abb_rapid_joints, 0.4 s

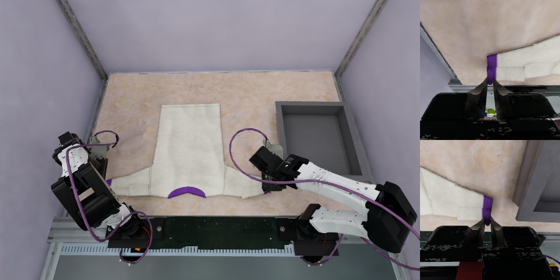R joints 48 66 37 -47 16 45, 144 -176 50, 36 0 -93, 1 -100 0, 11. L joints 39 79 47 -54 3 38, 148 442 47, 8 1 -100, 1 -100 -1, 12. Camera -173 7 947, 50 3 -87, 1 -100 -3
T_ROB_R: MoveAbsJ [48.4,65.7,37.2,-47.2,16.2,45.4], vmax, fine, tool0;
T_ROB_R: g_MoveTo 11.3;
T_ROB_L: MoveAbsJ [38.8,79.1,47.2,-53.7,3.2,38.4], vmax, fine, tool0;
T_ROB_L: g_MoveTo 11.5;

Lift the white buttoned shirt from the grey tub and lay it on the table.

T_ROB_R: MoveAbsJ [48.4,65.7,37.2,-47.7,16.2,45.4], vmax, fine, tool0;
T_ROB_R: g_MoveTo 0.0;
T_ROB_L: MoveAbsJ [38.7,79.3,47.4,-54.6,3.3,38.5], vmax, fine, tool0;
T_ROB_L: g_MoveTo 0.0;
